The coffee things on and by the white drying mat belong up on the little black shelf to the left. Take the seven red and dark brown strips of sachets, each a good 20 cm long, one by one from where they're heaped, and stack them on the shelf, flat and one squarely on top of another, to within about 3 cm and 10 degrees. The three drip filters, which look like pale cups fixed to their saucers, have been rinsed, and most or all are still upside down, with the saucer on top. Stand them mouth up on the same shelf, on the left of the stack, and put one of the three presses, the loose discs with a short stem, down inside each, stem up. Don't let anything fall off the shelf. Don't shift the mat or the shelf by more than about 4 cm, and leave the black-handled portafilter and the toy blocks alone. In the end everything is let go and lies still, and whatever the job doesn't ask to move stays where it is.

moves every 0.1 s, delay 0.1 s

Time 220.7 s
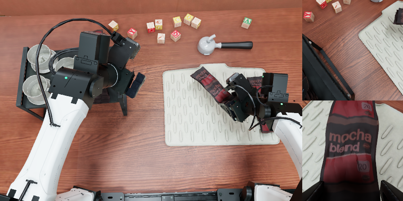C569 R557699325457580541572504569056 L482660332538579549579500438100

R476475514508469502490 L537509498501529498500
R476476513508469503490 L536510498501528498500
R475477513508469503490 L535511497502528498500
R473478512508469504490 L535511497502528498500
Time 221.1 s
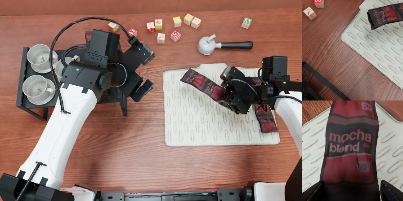C569 R553695327447581526551506586056 L490666331549579536560499420100

R473478512508469504490 L535511497502528498500
R474479512508469504490 L535511498502528498500
R474480512509470505490 L534513496501528498500
R473484511509470505490 L534516496501527497500
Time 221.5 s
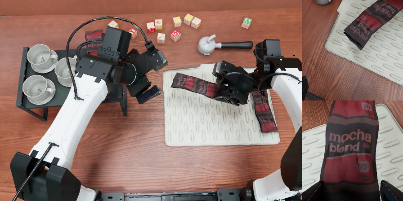C569 R547691329441580509524507597056 L499671331556580523538500407100

R474488510508471505490 L534519496501526497500
R479490509507479505490 L526512497500519497500
R478491507507484505490 L523512498500513497500
R476489505505487505490 L520511499501509497500
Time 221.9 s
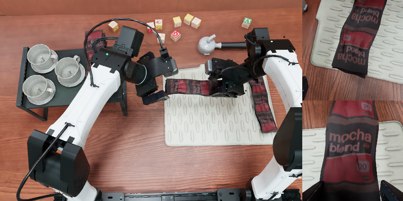C569 R543690331439580497501504600056 L505678330560579511519499402100

R474489503504488505490 L521513500500507497500
R478491503503491505490 L517515497498506498500
R480491502502494504490 L514518495496504499500
R481490502502496504490 L511517495496503499500
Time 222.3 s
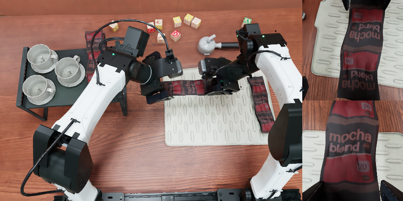C569 R538688332440579493492503600056 L509679331562578512515503401100

R481489501501497504490 L511517495496503499500
R482490500501498504490 L510517495496502499500
R483490500500499504490 L511517495495502500500
R483490500500499504490 L511517494495502500500
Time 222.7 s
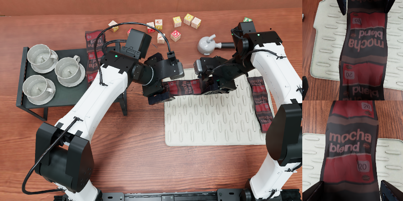C569 R535687332440579492488502599056 L510682331562578511514503401100

R484490501500500504490 L510516495495501500500
R487491501500500504490 L508513495496501500500
R489492501500500504490 L507511495495501500500
R490492502500500504490 L506511496495501500500
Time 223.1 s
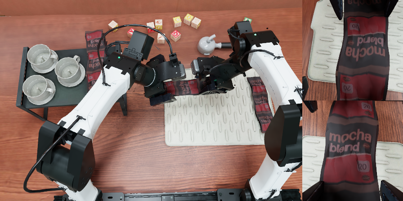C569 R533687332440579492488501599056 L511683331562578511513503401100

R490492501500500504490 L506510496495500500500
R490493501500500504490 L506510496496500500500
R491494500500500504490 L505507496496500499500
R494496500 L503504497
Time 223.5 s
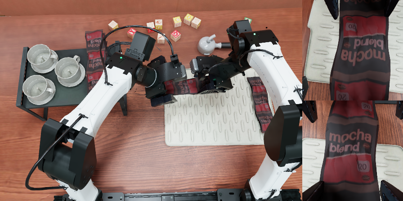C569 R532685332438578491488501599056 L512685330562578509513501401100

R497497501 L502502499
R499498501
hold
hold
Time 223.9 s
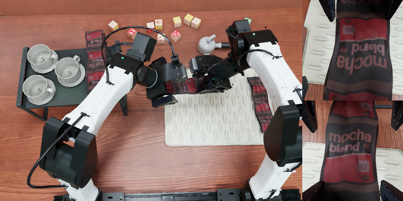C569 R531685332437577491488501599056 L512686330562578508513499401100

hold
L500500500501501500460
L500500500501501500460
L500500500501500500460
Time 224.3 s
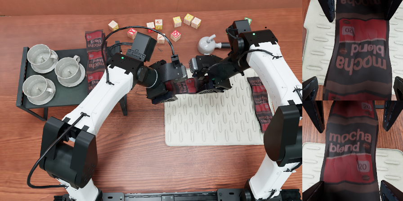C569 R531685332437577491488501599056 L513686330563578508513499401059

L500500500500500500460
L499500499500500501460
L499500499500500501460
L499500499500500501460
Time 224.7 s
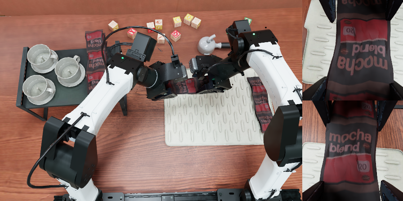C569 R531685332437577491488502599056 L513686330563578508513499401057

R500500500500500500523 L499500499
R500500500500500500523 L499500499
R500500500500500500518 L499499500
L500499501
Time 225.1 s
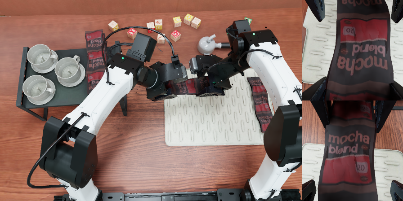C569 R530684332436576491488501599078 L513686330562578507513498401057

L500498502
L500498502
R505494500 L498495502501498499490
R508487501 L496493502501495499490
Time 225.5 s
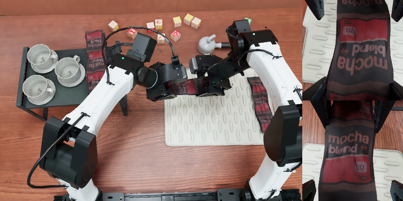C569 R530684332436576491488501599078 L512686330562578507513499401057

R514476501500503499500 L492488503501490500490
R521470502501505499500 L488482504501485500490
R523471502502506499500 L487476506503484499490
R525473499503510499500 L483468507504480498490
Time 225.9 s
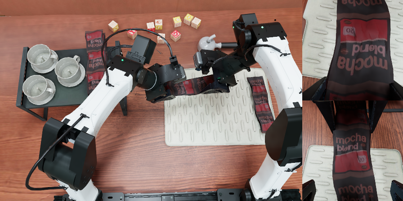C569 R535675332436576493493503600078 L510685330559580513524498403057

R526475494503514499500 L480467507504477498490
R531484489501520499508 L477467507503474499490
R534497486499524499508 L474468509503472499490
R535510484496526499500 L472470511502471499490
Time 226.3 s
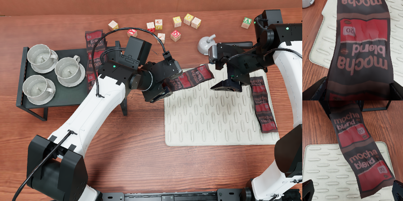C569 R544669331436576511512496599085 L505678330555580526544499410057

R535517483494527499500 L471471511502470499490
R536520482493527499500 L470472511502470499490
R537521482493528499500 L470472510503470500490
R537523482494528499500 L469473509503470500490
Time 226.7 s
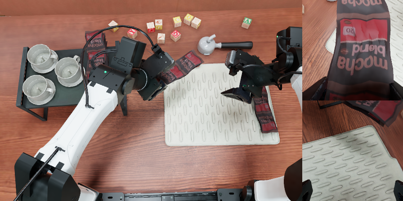C569 R554673328440576525536497593085 L500672332547580538563500422057

R537525482494528499500 L468474509503470500490
R537527482494528500500 L468473508503471500490
R537528482494529500500 L468472509503471500490
R537529482494529500500 L468469510505471500490
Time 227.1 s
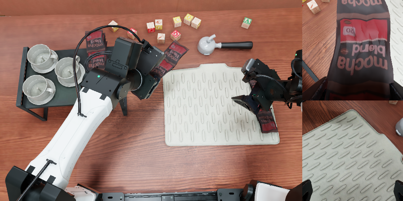C569 R567679324450575543563497577085 L492670332532582546582500442057

R536529481494529500500 L469464513507471499490
R537530481494529500500 L469461513508471499490
R537531481494529501500 L469461512509471499490
R537531481494529501500 L468463512509471499490
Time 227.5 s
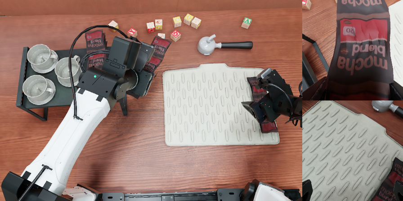C569 R578686320464575556583498556085 L485666333519583552593502463057

R536532480494528501500 L467464511509471499490
R536531480494528501500 L467465511509472500490
R535531480495528501500 L467466511509473500490
R525524483495521501500 L473470510509478500490
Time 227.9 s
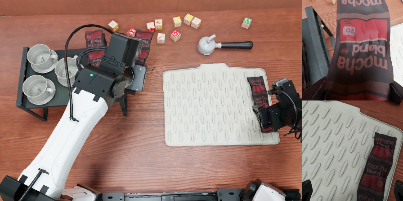C569 R588692317478575563594498534085 L479662334507583556598504482057

R520524485494518501500 L473474510508480500490
R519524488496516500500 L473478509507481500490
R519526488496516500500 L474479509507481500490
R514524487495513501500 L477480509507484501490
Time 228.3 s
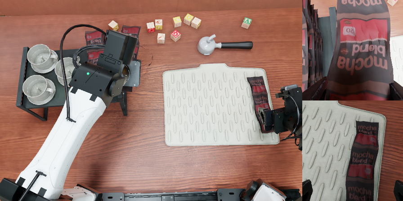C569 R594697316488575565598499520086 L475659335499582558600504496057

R509522490495510501500 L480482509507486501490
R507522492495508501500 L482484509506488501490
R505523492495506501500 L483485508506489501490
R503524492494505501500 L483486508506490501490
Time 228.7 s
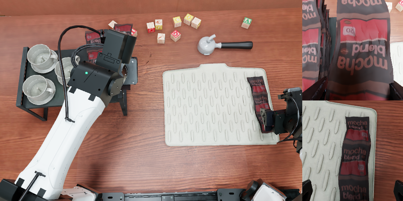C569 R596700316491575566599499514086 L473658335495581559600504503057

R502523492495505501500 L483486508505491501490
R502522493495505501500 L483486507505491502490
R502522492495504501500 L485486507505491502490
R501519491495504500500 L487486507506492501490
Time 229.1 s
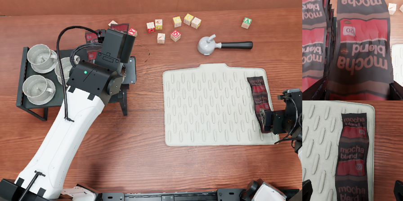C569 R597703317493575566599500511086 L471658335493581558600504506057

R500516491495503500500 L488486508506493501490
R500514491495503500500 L488486507505494501490
R500513492495502500500 L488486507505494502490
R500512492496502500500 L490488506505495501490
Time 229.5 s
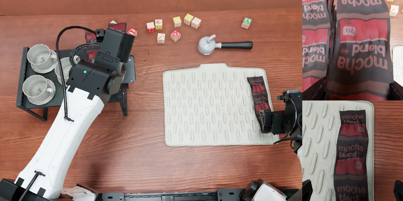C569 R597703316493575565599500510086 L470657336491580560599504509057

R500512492496502500500 L493493504503497501490
R500511493496501500500 L496496502
R500507496 L499496501
R500504498 L500497501
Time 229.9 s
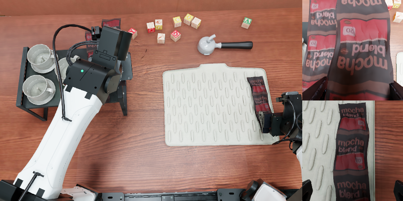C569 R597706315494578563600500509086 L468655337488578561599505512057

R500502498 L501498500
hold
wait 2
R499505502 L494500500
R499510504 L488502499
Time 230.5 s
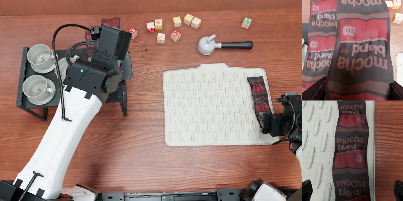C569 R597707314495578562600500509086 L468655337488578561599505513057

R498519507 L476506497
R497523508 L471510493499501500490
R497519505 L478511491497503500490
R498517503 L485515491497504500490
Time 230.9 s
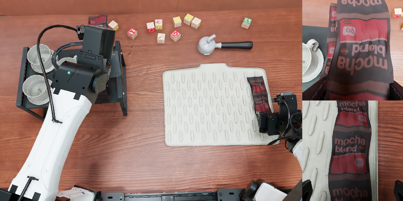C569 R597714317494578562599500510086 L458655338485576563598504518057

R500514505 L490518492497505500490
R499514505 L490520491496505500490
R499511503 L493517492496505500490
R499507503 L498516492497505500490
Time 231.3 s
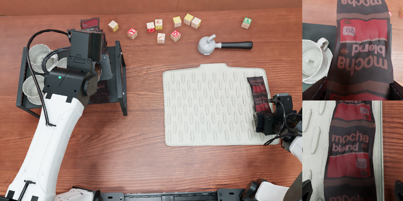C569 R597718318494578562600500510086 L453658338485577562598505518057

R500505503 L502516492497505499490
R500504502 L503517492497505499490
R499504502 L503517493497504499490
R499504502 L503517493497504499490
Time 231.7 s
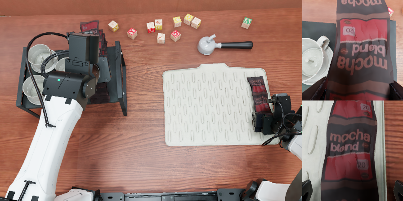C569 R597720319494578562600500509086 L453661338486577563598505517057

R500504502 L502517493497504499490
R500503502 L502514492498503499490
R500501501 L503511492498503500490
R500500501 L503508492498503499490
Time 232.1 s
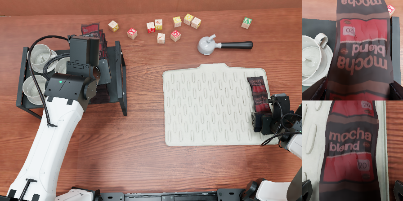C569 R597721319494578562600500509086 L452663338486577562599505517057

L504507493498503499490
L504508493497503500490
L504508493497503500490
L504507494498503499490
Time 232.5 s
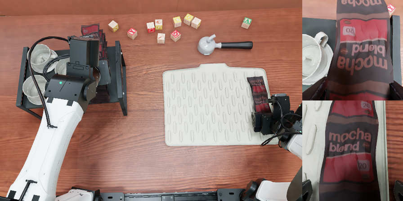C569 R597721319494578562600500509086 L452664337486577562599505516057

L503505496498503499490
L503502498
L502502499
L500502499
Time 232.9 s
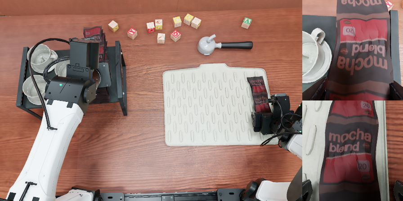C569 R597721319494578562600500509086 L453665336488578562599504514057

hold
hold
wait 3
R500500500500500500460 L500501499500500500518
R500500500500500500460 L500501499500500500518
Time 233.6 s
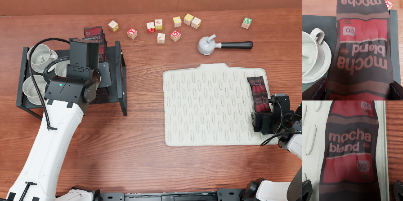C569 R597721319495578562600500509060 L453665336488578562599504513066

R499500500500500501460 L499501499500500500515
R500500500500500500460
R500500500500500500460
R500500500500500500460
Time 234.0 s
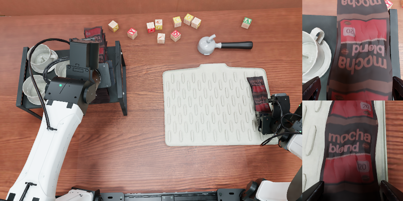C569 R597721319494578562600500509056 L453665336488578562599504513073

R502494504502500499490 L501493502
R504488507503500498490 L503485503502500500500
R505475509504500498490 L505469501503501500500
R506461511506500497490 L508453500505502499500
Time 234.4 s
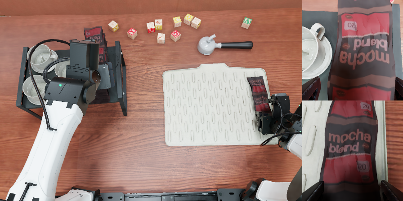C569 R596720319494579561600501509056 L453664334488579560599505513073

R502454514507495496490 L515452501505508499500
R498450518508490495490 L524458501505515499500
R489453521508483496490 L533466501504521499500
R480456521508477497490 L538471501502525499500
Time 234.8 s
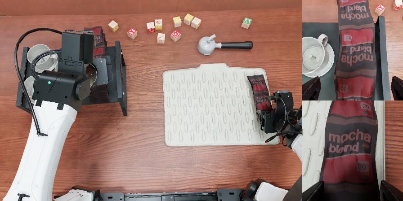C569 R594712319490580559599502514056 L456652333494578562600505504073

R475457521509473497490 L540477501502528499527
R473457521510471497490 L541485503501529499527
R473457521511470497490 L541497502499530500512
R472457521511470498490 L542502502499530500500
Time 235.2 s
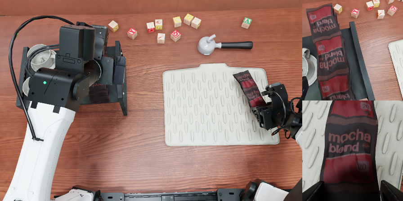C569 R586705321475581553592503538056 L466646332511577562598504478100

R470461520510470499490 L541506501500530499500
R469464519509470500490 L541508500500531499500
R468468517508470500490 L541513500500531499500
R469469517509470500490 L541519500500531499500
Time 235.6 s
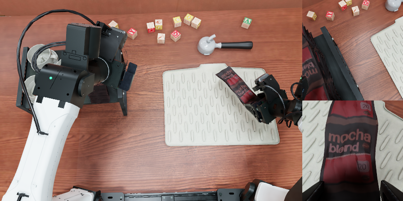C569 R576697323460581544578504563056 L475648332528578556588503452100

R468470518509470501490 L540524499499531499500
R467472517509471501490 L540527497498531499500
R466474517509471502490 L540529497498531499500
R466477516509471502490 L540530496499531499500
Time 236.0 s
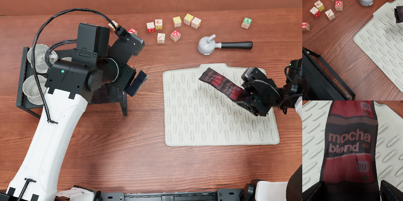C569 R566693326449581530556505582056 L485655332543578545571502430100

R465480516509471503490 L539530496499531499500
R464482515508472503490 L539530495499531499500
R463484514508472504490 L538529495499531498500
R463485515508472504490 L538529495500531498500
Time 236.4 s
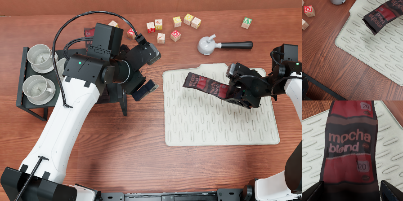C569 R555692328442581514531505595056 L494664331553579530548501412100

R462486515507472504490 L538529496500530497500
R461486514507473505490 L539528496501529497500
R472487512508481505490 L530517498501521497500
R475485510507485505490 L527513501502516496500
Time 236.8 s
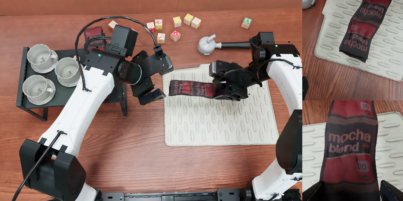C569 R544692330440580498504505600056 L502675329558580512524497403100

R476483508506488505490 L524510503503511496500
R474483508505489505490 L524513503502509496500
R477485506504491505490 L521515501500507497500
R481485506504494505490 L518517499498506498500
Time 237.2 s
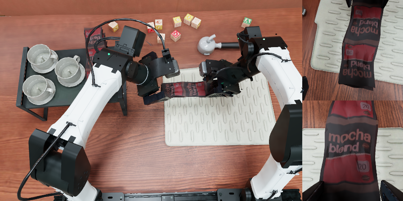C569 R538690331441580493493504600057 L507677330561578512517502401100

R483484506504496505490 L516519497497504499500
R485484505503497505490 L515519497497503499500
R485484504502498505490 L513518497497503499500
R486485504502499505490 L512517497497502499500
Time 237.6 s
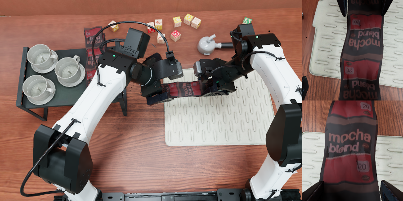C569 R535689331441580492489503599057 L509680330562578511515502401100

R486485504502499505490 L512518497496502499500
R487485504502499505490 L512517497496502499500
R489485505502500505490 L511515497496502499500
R491486505502500505490 L510512497496501499500
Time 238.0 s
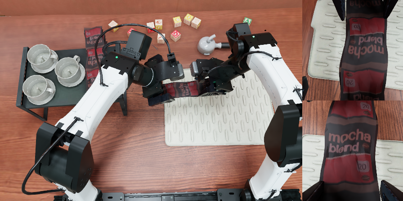C569 R533688331441580491488502599057 L510682331562578511514503401100

R493487505501500505490 L510510497496501499500
R493487505502500505490 L510510497496501499500
R493488505502500505490 L509510497496501499500
R493488504502500505490 L509510497496501499500
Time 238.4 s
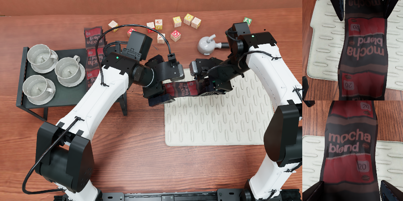C569 R533688331441580491488502599057 L510683331562578510514502401100

R494489503501500505490 L507508497497501499500
R496493502501500503490 L505504498
R497496501 L502501499
hold
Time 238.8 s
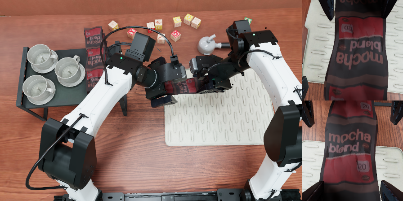C569 R531685332438578492488501599057 L512685330562578508513500401100

hold
hold
hold
L500500500500500501460
